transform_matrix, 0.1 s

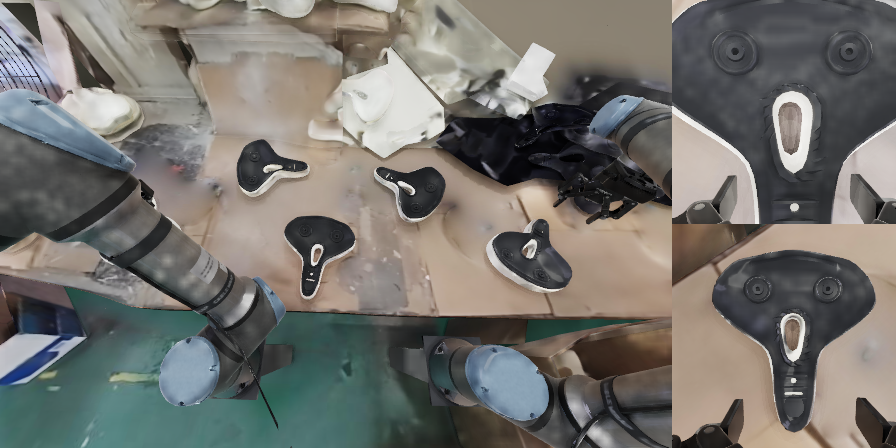R 406 -650 160, -23 18 -96, 60 80 1, 87. L 432 690 79, -23 -8 -97, -34 94 0, 87. Camera 51 21 759, 46 1 -89, 3 -100 0
right matrix: -0.769 0.597 -0.230 0.406 0.569 0.802 0.180 -0.650 0.292 0.008 -0.956 0.160; gripper: 0.087
left matrix: -0.913 -0.336 -0.232 0.432 -0.326 0.942 -0.081 0.690 0.246 0.002 -0.969 0.079; gripper: 0.087

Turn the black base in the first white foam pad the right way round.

right matrix: -0.769 0.596 -0.230 0.406 0.569 0.803 0.180 -0.650 0.292 0.008 -0.956 0.160
left matrix: -0.913 -0.336 -0.230 0.440 -0.327 0.942 -0.079 0.693 0.244 0.003 -0.970 0.114; gripper: 0.088
